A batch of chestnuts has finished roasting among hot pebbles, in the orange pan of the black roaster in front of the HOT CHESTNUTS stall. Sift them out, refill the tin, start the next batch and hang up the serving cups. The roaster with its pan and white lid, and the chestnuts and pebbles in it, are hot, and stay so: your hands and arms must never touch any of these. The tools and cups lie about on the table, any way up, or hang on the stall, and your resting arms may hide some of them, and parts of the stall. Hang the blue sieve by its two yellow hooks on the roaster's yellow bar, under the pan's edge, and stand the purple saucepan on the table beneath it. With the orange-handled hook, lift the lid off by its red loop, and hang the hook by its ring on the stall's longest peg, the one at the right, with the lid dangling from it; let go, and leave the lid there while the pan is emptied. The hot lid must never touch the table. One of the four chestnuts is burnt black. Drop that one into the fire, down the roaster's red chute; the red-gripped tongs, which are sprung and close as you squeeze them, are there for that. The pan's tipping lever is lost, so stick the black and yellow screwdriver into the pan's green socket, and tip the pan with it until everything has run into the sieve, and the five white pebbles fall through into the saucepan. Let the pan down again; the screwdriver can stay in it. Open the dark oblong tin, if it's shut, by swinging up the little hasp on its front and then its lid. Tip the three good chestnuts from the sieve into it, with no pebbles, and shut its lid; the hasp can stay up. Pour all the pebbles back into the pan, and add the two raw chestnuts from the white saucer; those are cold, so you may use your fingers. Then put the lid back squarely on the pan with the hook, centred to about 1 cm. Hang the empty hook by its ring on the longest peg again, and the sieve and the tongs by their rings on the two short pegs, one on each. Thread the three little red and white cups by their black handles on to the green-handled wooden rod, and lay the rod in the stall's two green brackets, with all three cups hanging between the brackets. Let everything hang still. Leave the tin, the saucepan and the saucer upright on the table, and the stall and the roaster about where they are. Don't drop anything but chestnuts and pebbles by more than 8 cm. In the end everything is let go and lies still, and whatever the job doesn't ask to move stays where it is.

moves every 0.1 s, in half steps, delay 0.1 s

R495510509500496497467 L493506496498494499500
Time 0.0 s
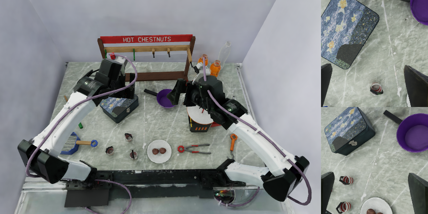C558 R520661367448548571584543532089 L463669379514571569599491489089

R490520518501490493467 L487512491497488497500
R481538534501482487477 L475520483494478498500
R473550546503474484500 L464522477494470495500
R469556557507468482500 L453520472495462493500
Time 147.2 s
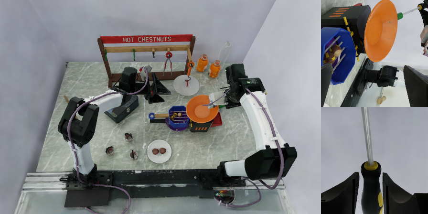C558 R599676367544584533486469594026 L512690386594527520530405490088

R483590501479502548490
R480586501481500547490
R476578500482498545490
R473572500485498545490
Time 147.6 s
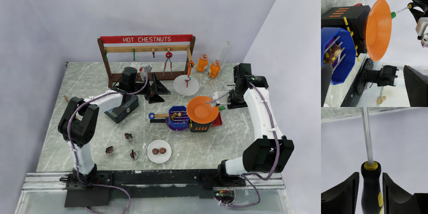C558 R602684367533591524496476597026 L512690386594527520530405490088

R469562499487496539490
R466556500490496539490
R466550500491496537490
R467550498491496537490
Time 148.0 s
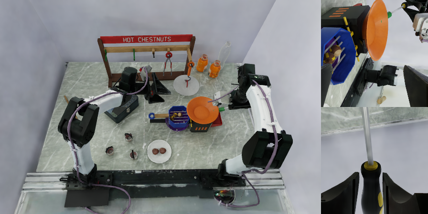C558 R604689367525595519500481598026 L512690386594527520530405490088

R467550498490496536490
R466546500491496537490
R467546498493496539490
R464540498494496537490
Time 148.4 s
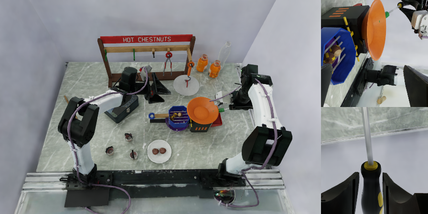C558 R604693368519597515502484599026 L512690386594527520530405490088

R463530497496496531490
R462526498498496527490
R462522498499496526490
R462522498499496526490
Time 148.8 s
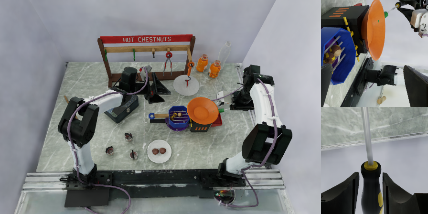C558 R605694367515598514503485599026 L512690386594527520530405490088

R462522498499496526490
R463522497497496524490
R467520498497496521490
R474516499498498517490
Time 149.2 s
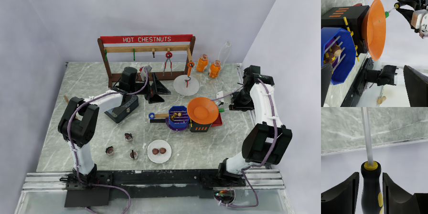C558 R603696367510599514503486599026 L512690386594527520530405490088

R480510499499498513490
R480506499499498510490
R483502498501498508490
R483502498499498507490
